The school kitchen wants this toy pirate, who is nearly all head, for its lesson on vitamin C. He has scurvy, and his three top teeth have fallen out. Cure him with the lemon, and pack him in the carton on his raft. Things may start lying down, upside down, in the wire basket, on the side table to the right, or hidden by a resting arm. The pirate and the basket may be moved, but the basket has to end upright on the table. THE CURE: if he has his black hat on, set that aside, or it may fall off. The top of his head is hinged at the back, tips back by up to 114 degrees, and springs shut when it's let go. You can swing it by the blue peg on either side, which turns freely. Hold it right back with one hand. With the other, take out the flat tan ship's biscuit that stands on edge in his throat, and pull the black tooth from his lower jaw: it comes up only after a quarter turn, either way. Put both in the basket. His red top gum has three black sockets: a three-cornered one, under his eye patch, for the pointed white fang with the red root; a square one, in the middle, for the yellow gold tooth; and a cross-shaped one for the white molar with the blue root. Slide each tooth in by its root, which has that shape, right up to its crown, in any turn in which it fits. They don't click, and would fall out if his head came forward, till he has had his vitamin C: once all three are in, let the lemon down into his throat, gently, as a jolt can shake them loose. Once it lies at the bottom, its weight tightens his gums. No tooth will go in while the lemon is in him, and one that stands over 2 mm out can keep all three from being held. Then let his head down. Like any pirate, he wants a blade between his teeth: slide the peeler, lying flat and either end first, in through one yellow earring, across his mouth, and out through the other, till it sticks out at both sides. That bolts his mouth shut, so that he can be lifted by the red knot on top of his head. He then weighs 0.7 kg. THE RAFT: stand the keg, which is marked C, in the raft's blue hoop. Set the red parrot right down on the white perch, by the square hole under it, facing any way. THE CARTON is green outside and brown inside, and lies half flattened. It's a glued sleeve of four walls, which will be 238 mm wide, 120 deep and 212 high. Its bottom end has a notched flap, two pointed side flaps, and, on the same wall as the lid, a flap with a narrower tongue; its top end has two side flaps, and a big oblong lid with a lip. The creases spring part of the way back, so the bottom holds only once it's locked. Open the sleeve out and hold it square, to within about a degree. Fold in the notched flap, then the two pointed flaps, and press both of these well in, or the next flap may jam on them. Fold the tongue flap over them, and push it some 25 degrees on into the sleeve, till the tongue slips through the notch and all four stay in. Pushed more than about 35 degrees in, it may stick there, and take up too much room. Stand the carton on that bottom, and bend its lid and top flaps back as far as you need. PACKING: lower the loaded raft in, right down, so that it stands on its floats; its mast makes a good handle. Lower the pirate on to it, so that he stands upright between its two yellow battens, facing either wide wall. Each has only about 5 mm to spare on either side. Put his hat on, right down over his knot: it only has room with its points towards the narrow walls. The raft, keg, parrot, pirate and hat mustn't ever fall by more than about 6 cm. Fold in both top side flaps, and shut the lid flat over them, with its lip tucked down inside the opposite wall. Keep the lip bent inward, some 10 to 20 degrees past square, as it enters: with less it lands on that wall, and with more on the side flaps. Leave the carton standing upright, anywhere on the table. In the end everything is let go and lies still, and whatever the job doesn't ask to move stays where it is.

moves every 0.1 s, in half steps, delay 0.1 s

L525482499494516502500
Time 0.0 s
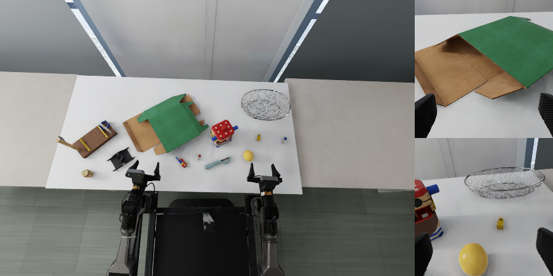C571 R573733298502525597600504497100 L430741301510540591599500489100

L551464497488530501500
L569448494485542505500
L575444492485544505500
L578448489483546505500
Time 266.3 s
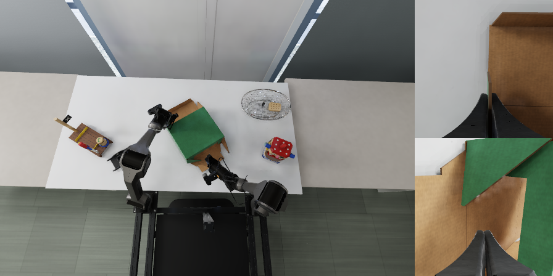C571 R505759311449559562462420545000 L443757359484597519583503555003

R532492488 L485514500496516514499
R528494490 L485514500498516513499
R526494490 L485514500498516513499
R526496488498500501500 L485514500498516513499
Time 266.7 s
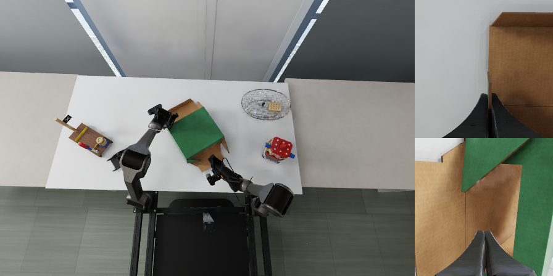C571 R509757310448558563462419544000 L443757359484597519583503555003

R526498488 L485514500496516514499
R524500489 L485514500496516514499
R518500490 L485512500496514514499
R514502492 L485512500498514513499
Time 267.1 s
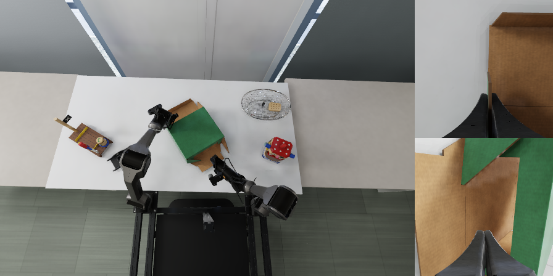C571 R511756310448558563463418544000 L443757359484597519583503555003

R510504493 L485514500496516514499
R510506491 L485514500496514514499
R510506491 L485514500496514514499
R510506491 L485512500498514513499
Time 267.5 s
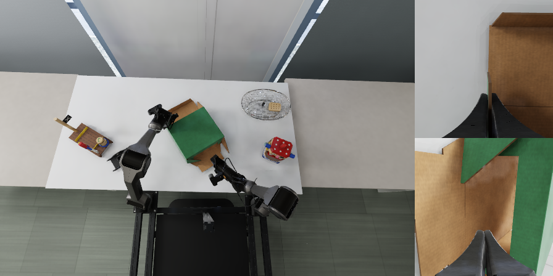C571 R511756310448558563463418544000 L443757359484597519583503555003

R510506491 L485512500498514513499
R510506491 L485514500496514514499
R510506491 L485514500496514514499
R510506491 L485512500498514513499
R510506491 L485512500498514513499
R508504493 L485514500496514514499
R505502496 L485514500496514514499
L485512500498514513499
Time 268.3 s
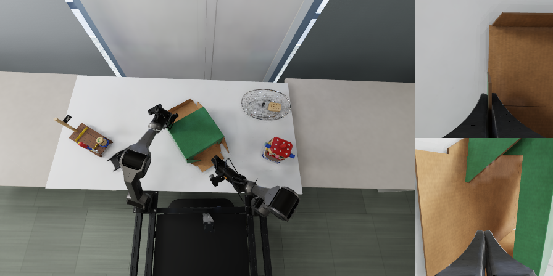C571 R512756309448559562462419545000 L443757359484597519583503555003

L485512500498514513499
L485514500496514514499
R525494515501506502500 L485514500496514514499
R551490531502512501500 L485512500498514513499
R567486543502516501500 L485512500498514513499
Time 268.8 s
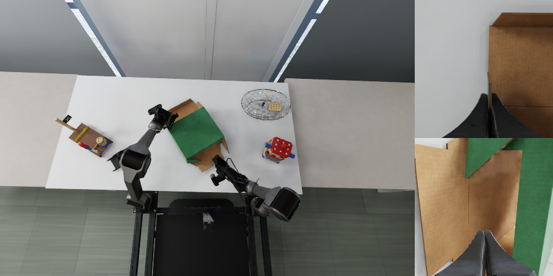C571 R516755311450558564465419546000 L443757359484597519583503555003

R551488533502512499500 L485514500496514514499
R552492535500512500500 L485514500496514514499
R558498541500514500500 L485512500498514513499
R567500549500516500500 L485512500498514513499
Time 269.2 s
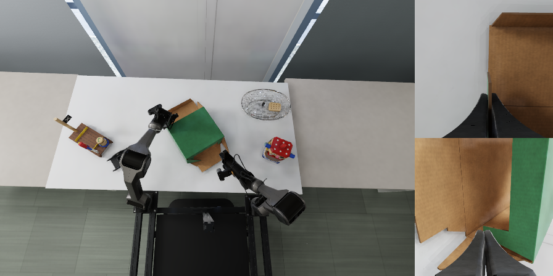C571 R528754319457558570470418549000 L443757359484597519583503555003

R550500535500512500500 L485514500496514514499
R549506538499512498500 L485514500496514514499
R553510547499512498500 L485512500498514513499
R563514557498514499500 L485512500498514513499
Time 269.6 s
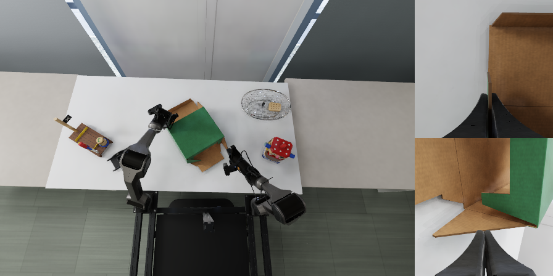C571 R537755324463559572472419552000 L443757359484597519583503555003

R538506545501508502500 L485514500496514514499
R512526534496502499500 L485514500496514514499
R495548525488498495500 L485512500498514513499
R480558516485494492500 L485512500498514513499
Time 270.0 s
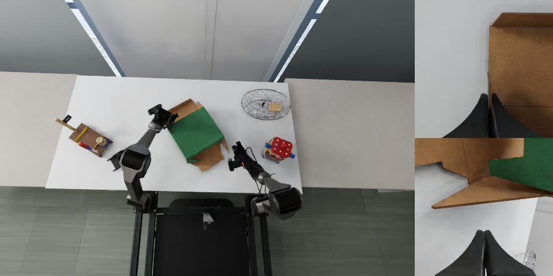C571 R542761329467564569473423558000 L443757359484597519583503555003

R469556509487492491500 L485512500496514514499
R449538496492490494500 L485514500496514514499
R435518490495490497500 L485514500498514513499
R424506497499490498500 L485512500498514513499
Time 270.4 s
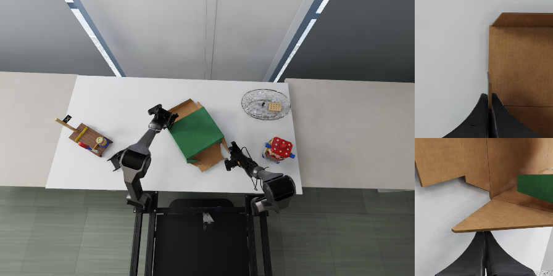C571 R534767327465569564467427560000 L443757359484597519583503555003

R420502505500490500500 L485512500496514514499
R422502519502492501500 L485514500496514514499
R423500529505492503500 L485514500498514513499
R430500546507496502500 L485512500498514513499
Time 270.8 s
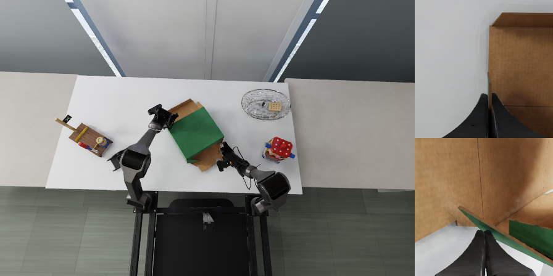C571 R523767329462568562465427559000 L443757359484597519583503555003

R435498557507496504500 L485512500496514514499
R453490524507496504500 L485512500496514514499
R467482489507494504500 L485514500498514513499
R480478454507492502500 L485514500498514513499
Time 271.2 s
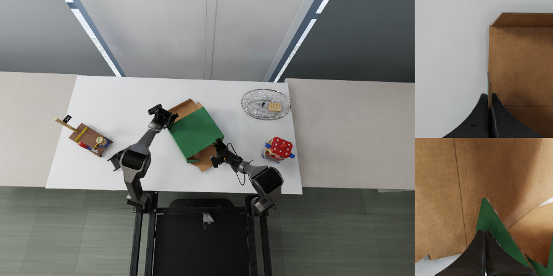C571 R517768332461568562464427558000 L443757359484597519583503555003

R491474434507492502500 L485512500496514514499
R498476423505494503500 L485514500496514514499
R498478421505492503500 L485514500498514513499
R496480422506492505500 L485512500498514513499
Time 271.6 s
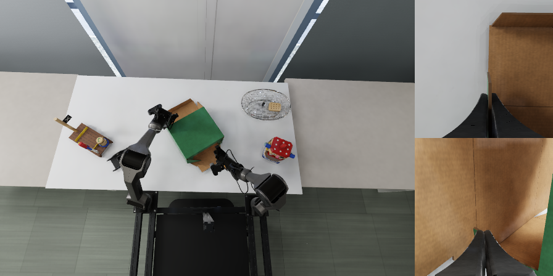C571 R517765319457567561462426555000 L443757359484597519583503555003

R495482426507490504500 L485514500496514514499
R496486451507494504500 L485514500496514514499
R485484465507494504540 L485512500498514513499
R476482474508494506540 L485512500498514513499
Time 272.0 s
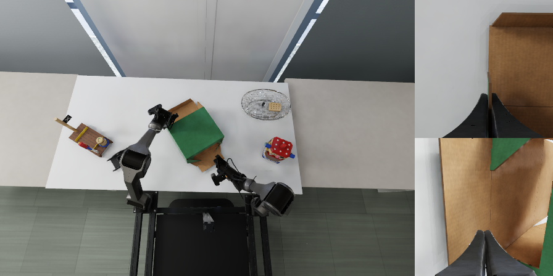C571 R516763308453565559460424552010 L443757359484597519583503555003

R472482475511494507540 L485514500496514514499
R475484480510496505540 L485514500496514514499
R481486485508498506540 L485512500498514513499
R485488490507498504540 L485512500498514513499
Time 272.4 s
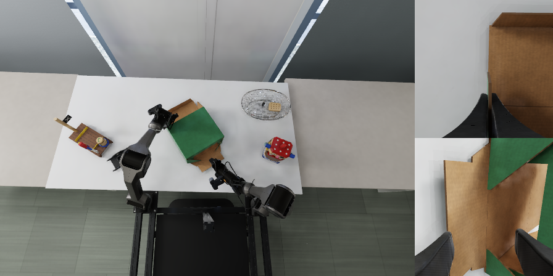C571 R512761304449562559460422548075 L443757359484597519583503555003

R487488491507498504524 L485514500496514514499
R487488491507498504510 L485514500496514514499
R487488491507498504500 L485512500498514513499
R487490491507498502500 L485512500498514513499
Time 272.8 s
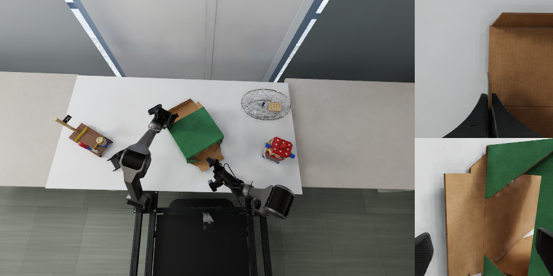C571 R510760302447560560461420546099 L443757359484597519583503555003

R493492496 L485514500496514514499
R496494501 L485512500496514514499
R499494502 L485512500498514513499
R499494504 L485514500496514514499
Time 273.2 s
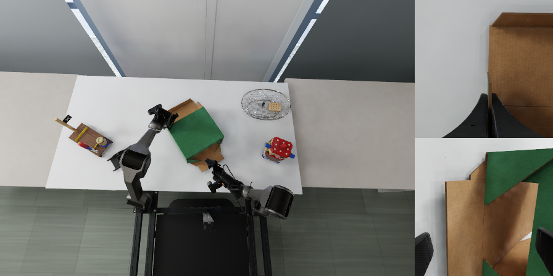C571 R509760301446560560461420545099 L443757359484597519583503555003

R499494504 L485514500496514514499
R499494504 L485512500498514513499
R499494502 L485512500498514513499
R499494502 L485514500496514514499
R499494502 L485514500496514514499
R499496502 L485512500498514513499
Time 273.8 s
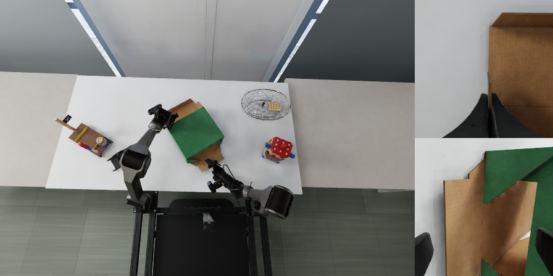C571 R509760301447559560461419544099 L443757359484597519583503555003

R499496502 L485512500498514513499
R499496502 L485514500496514514499
R499496502 L485514500496514514499
R498496501 L485514500496514514499
R498496501 L485512500498514513499
R499496502 L485512500498514513499
R499496502 L485514500496514514499
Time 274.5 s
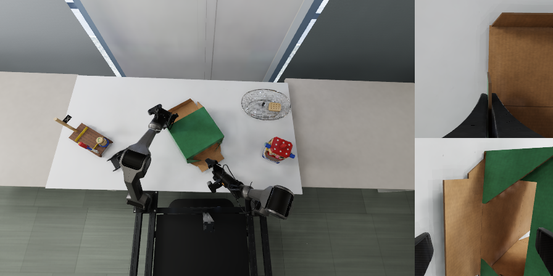C571 R509760301447559561461419544099 L443757359484597519583503555003

L485514500496514514499
L485512500498514513499
R493518511498504499500 L485514498497514511499
R487540520495508497500 L485514498498514509499
R485546525495508497500 L485514498499516511499
R483538526496508499500 L485512498499516511499
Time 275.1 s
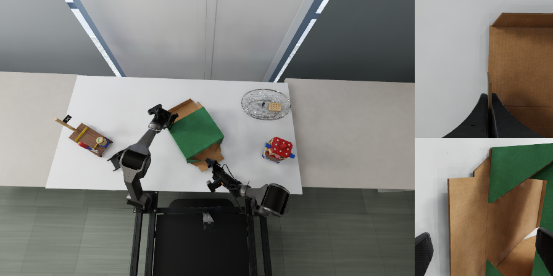C571 R508765303450562561461421547099 L443757359484597520584503555003

R479520529 L485512498499514511499
R476508532501504502500 L485512498497514511499
R481504527 L485512498497514511499
R484498524501500502500 L485512498497512509499
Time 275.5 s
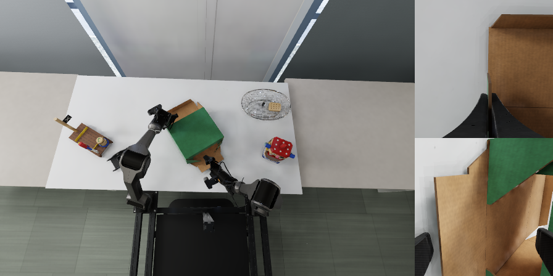C571 R505765308451560563463420547099 L443757359484597521584502554003

R487482514505498503500 L485512498497512509499
R492468507508496506500 L485512498497514511499
R490448507514496511500 L487512498497514511499
R489430512519496515500 L487512498497514509499
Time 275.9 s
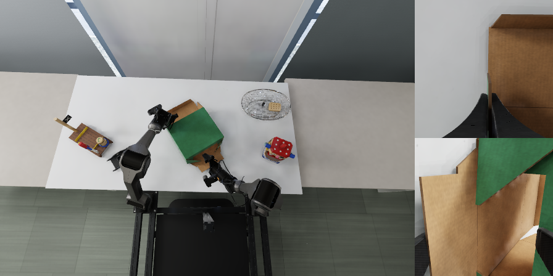C571 R504762309449557564465418545099 L443757359484597521584502554003

R487424519522498518500 L485512498497512509499
R483422528527500519500 L487512498497512511499
R476430540527502519500 L487512498497514511499
R469434551526502517500 L487512498497512509499
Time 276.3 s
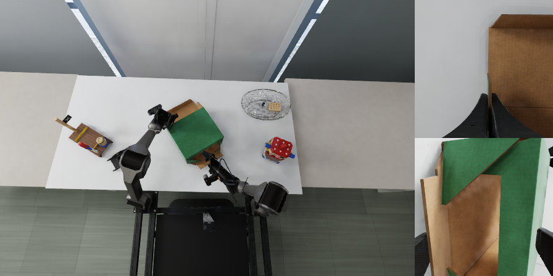C571 R503754311444548568470412537099 L443757359484597521584502554003

R460434568527504519500 L485512498497512509499
R450434579527506521500 L487512498497512511499
R459444564522506518500 L489512497495514512499
R464456554517504516500 L491512497495512510499
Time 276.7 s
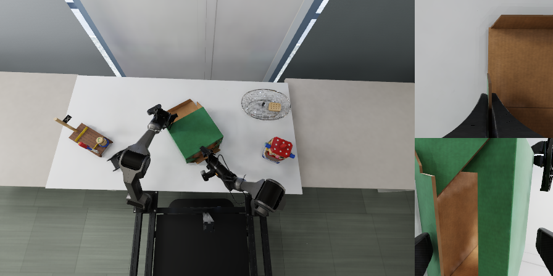C571 R499750318444540572475408531100 L442757359484596521584502554003

R465464552515504514500 L490512495495512510499
R469468545512504513500 L491512497495512510499
R473474541512504511500 L491512497497512509499
R474478539512504511500 L493512496497512509499
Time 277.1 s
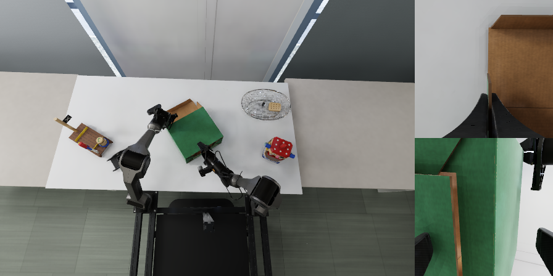C571 R496748323444537574477407529100 L442757359484596521584502554003

R474480539512502511500 L493512496497512509499
R480480531509502510500 L490512495495512510499
R480480531509502508500 L494512493495514510499
R481482533509504508500 L500512492495514510499
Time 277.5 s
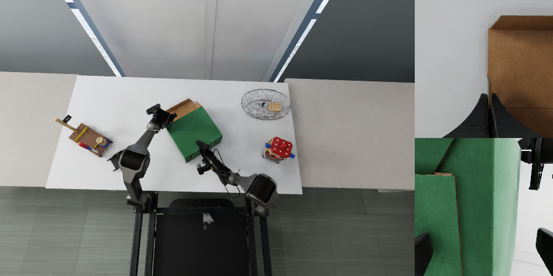C571 R494749325443535575479406527100 L441757360483596522583502555003

R479484535509504510500 L502512493495514510499
R480486537509504510500 L504512493494514508499
R482484537509504510500 L507514489494514508499
R484482532509504510500 L509514489494516508499
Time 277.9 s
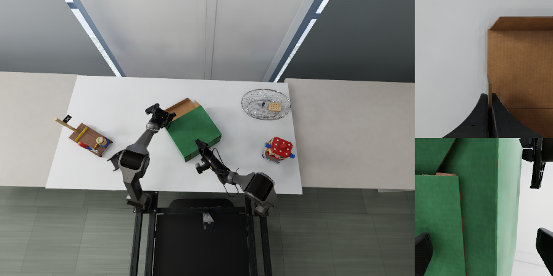C571 R493750327444534575479406527100 L439756361482596522583502555003

R485480527509502508500 L513514488493516506499
R487478527509502508500 L515514487493516506499
R487476527509502508500 L515514487492516507499
R487476527509502508500 L514516485492516507499
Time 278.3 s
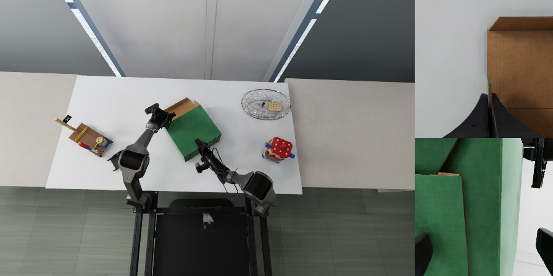C571 R492750327444534575479406527100 L439756361482596522583502556003

R487476527509504508500 L515514487493516506499
R487476527509504508500 L515514487493516506499
R487476527509504508500 L515516487492516507499
R487476527509504508500 L515516487492516507499
R487476527509502508500 L515514487493516506499
R486476525509502508500 L515514487493516506499
R487476527509504508500 L515516487492516507499
R487476527509504508500 L514516485492516507499
R482478532509504508500 L515514487493516506499
R478480540509504508500 L515514487493516506499
R476480545509504508500 L515516487492516507499
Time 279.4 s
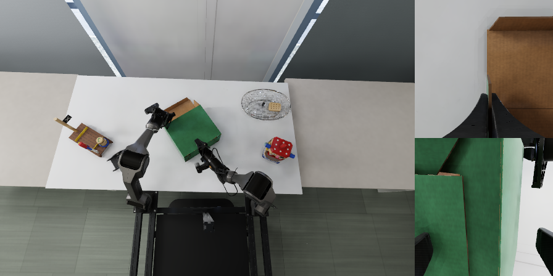C571 R492750328444534575479406527100 L438756361482596523583502556002

R476480545509502508500 L519516486492516507499
R477480542509502508500 L523516485492516507499
R476480540509502508500 L526518482491516505499
R475480543509502508500 L527520479491518505499
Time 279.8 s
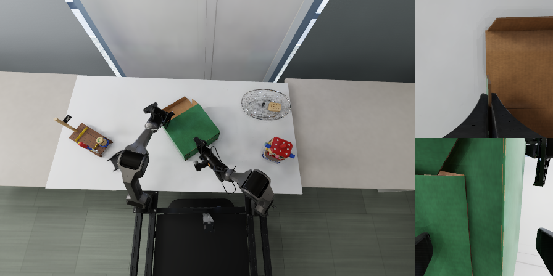C571 R491751330444534576479406527100 L437756362481595524583503556003

R475480543507502508500 L529520479491518505499
R477480536507502508500 L531520478491518505499
R483478528507502508500 L532520480491518505499
R486478525509502508500 L532520480491518505499
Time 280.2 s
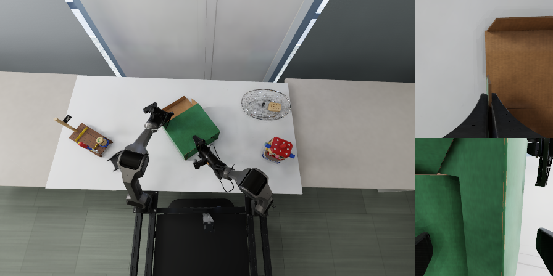C571 R489751333444534576479406527100 L437756362481595524583503556003

R486478525509502508500 L532520480491518505499
R486476525509502508500 L531520478489518505499
R486476525509502508500 L531520478489518505499
R486478525509502508500 L531520478491518505499
R486478525509502508500 L531520478491518505499
R486478525509502508500 L531520478491518505499
R486478525509502508500 L532520480491518505499
R486478525509502508500 L532520480491518505499
R486478525509502508500 L532520480491518505499
R486478525509502508500 L531520478491518505499
R486478525509502508500 L531520478491518505499
R486476525509502508500 L531520478489518505499
R497474505506500507500 L532520480491518505499
R508470485504496505500 L532520480491518505499
R519468465504494505500 L531520478491518505499
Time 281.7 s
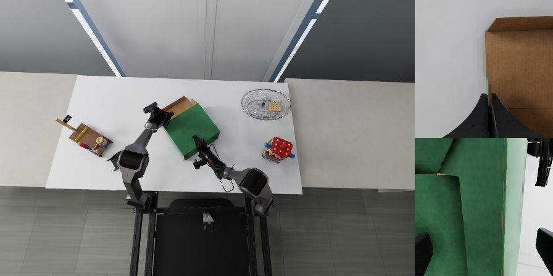C571 R490751332444534576479406526100 L437756362481595524583503555003

R525470451501492504500 L527522479489516505499
R533474442496492499500 L519520480489512505499
R536476439493492498500 L515520481491512505499
R534488444492492494500 L509518483491508505499
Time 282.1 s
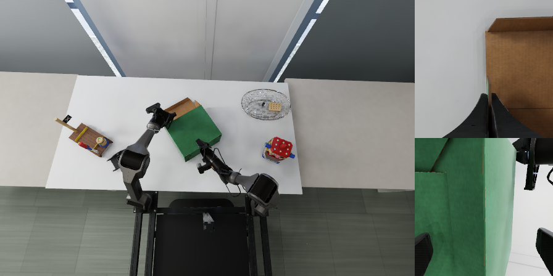C571 R496745324441533574479406526100 L440756361482595524585503552003

R531500451489492491500 L508518483491508505499
R530504460489494491500 L506516484491508505499
R527504465491494490500 L506516484491508505499
R523506470491494490500 L506516486491508505499
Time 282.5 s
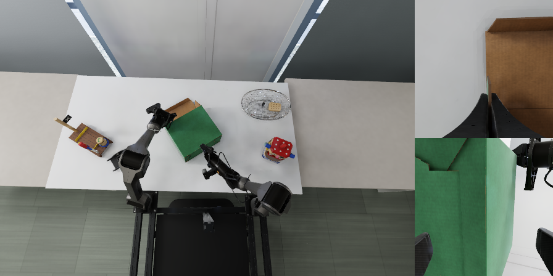C571 R501744317440539570475408530100 L440756361482595524585503552003

R518506476493496492500 L506516486491508505499
R515506481494496493500 L506516484491508505499
R514504483494498493500 L506516486493508504499
R514504483494498495500 L506516486493508504499
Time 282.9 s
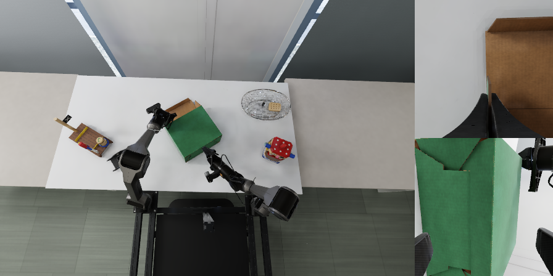C571 R503743313439542567472409532100 L440756361482596524585503552003

R514506485494498495500 L506516486491508505499
R513506486494498495500 L506514486493508504499
R508506491494500495500 L506516484493508504499
R505506496 L506516486491508505499
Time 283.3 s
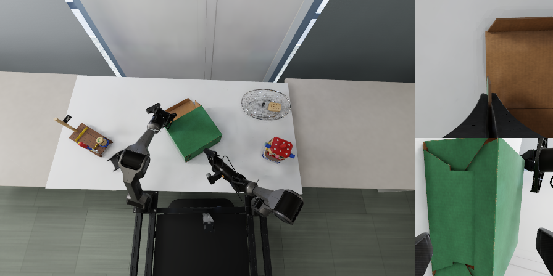C571 R505743311439544566470410533100 L440756361482596524585503552003

R504506499 L506516486491508505499
R501504498 L506516486493508504499
L506516484493508504499
R501504498 L506516486491508505499
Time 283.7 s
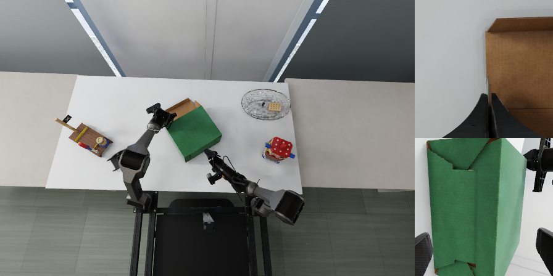C571 R505743311440545566470411533100 L440756361482596524585503552003

R501504498 L506516486491508505499
R499504498 L506514486493508504499
R499506498 L506514486493508504499
R499506498 L506516486493508504499
R499504498 L506516486491508505499
R499504498 L506516484491508505499
R499506498 L506516486493508504499
R506482505491506511460 L506516486493508504499
R510458512485512525460 L506516486491508505499
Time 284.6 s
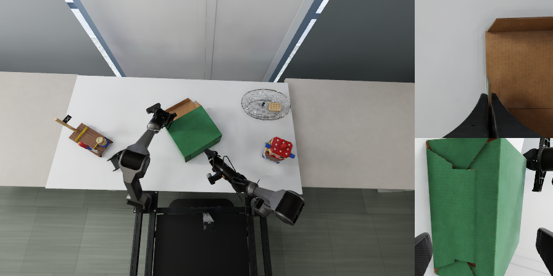C571 R506743311440545566471411534086 L440756361482596524585503552003

R513440517479518535460 L506516486491508505499
R510432520478520538465 L506514486493508504499
R509436522476520538478 L506514486493508504499
R509440524475522536492 L506516486491508505499
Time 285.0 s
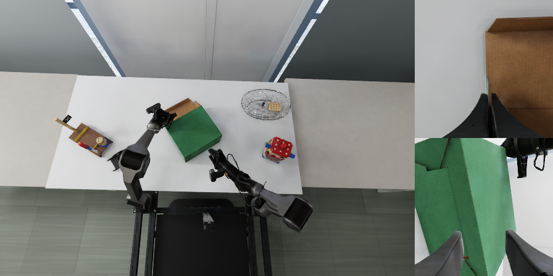C571 R508733314439540568494412546033 L440756361482596524585503552003

R508454527473522535500 L506516486491508505499
R507464529470522534500 L506514486493508504499
R506478534465524531500 L503502491495504504499
R504486534465524529500 L501488498498502501499
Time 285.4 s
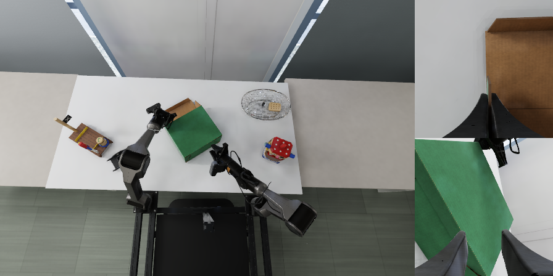C571 R510727318441540570517421559033 L440756361482596524585503552003

R504496534469518515500 L511488486498504501499
R502506535472514504500 L517488474498508501499
R502518543466510491500 L532488453498512501499
R505522551461510482500 L544488437500518500499
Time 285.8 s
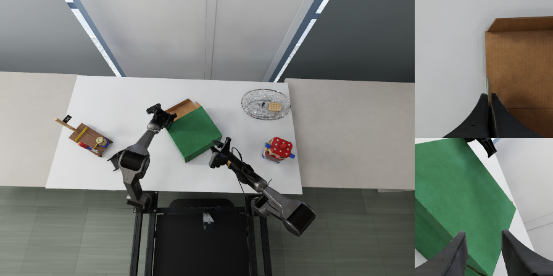C571 R511726324445547569527432568033 L442756358482596523586504550003

R505522544464508484500 L546490443500516500499
R506522536469506486500 L538490453502514499499
R506522534467512493500 L540490451502514499499
R505520538462518499500 L545490441502516499499
